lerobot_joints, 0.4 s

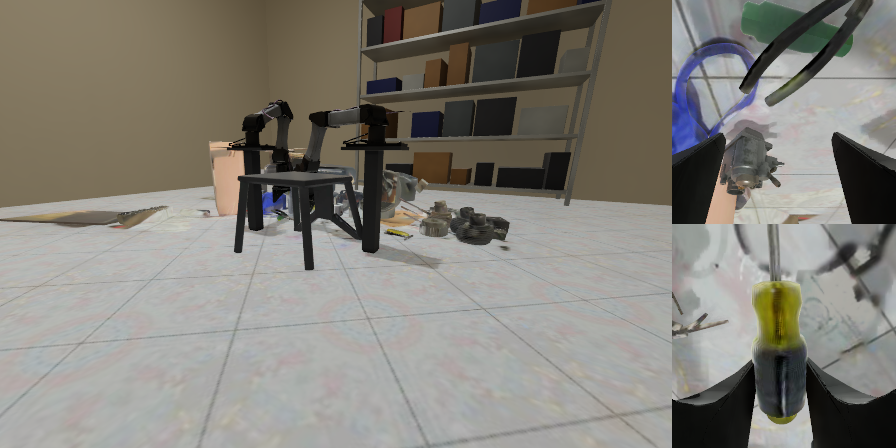R joints 68 180 114 -2 22 66, 226 162 85, 49 20 -85, 2 -98 -22, 36. L joints 13 158 54 13 0 63, 234 397 115, -1 1 -100, -77 -64 0, 83. Camera -979 -711 366, 84 49 -24, 50 -86 1
{"right_j1.pos": 68.3, "right_j2.pos": 179.6, "right_j3.pos": 114.0, "right_j4.pos": -1.5, "right_j5.pos": 22.2, "right_j6.pos": 66.0, "right_grip.pos": 41, "left_j1.pos": 12.8, "left_j2.pos": 157.5, "left_j3.pos": 54.0, "left_j4.pos": 13.3, "left_j5.pos": -0.4, "left_j6.pos": 63.1, "left_grip.pos": 95}

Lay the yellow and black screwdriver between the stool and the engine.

{"right_j1.pos": 68.6, "right_j2.pos": 189.1, "right_j3.pos": 125.4, "right_j4.pos": -3.3, "right_j5.pos": 24.5, "right_j6.pos": 67.4, "right_grip.pos": 21, "left_j1.pos": 12.8, "left_j2.pos": 157.5, "left_j3.pos": 54.0, "left_j4.pos": 13.3, "left_j5.pos": -0.4, "left_j6.pos": 63.1, "left_grip.pos": 94}
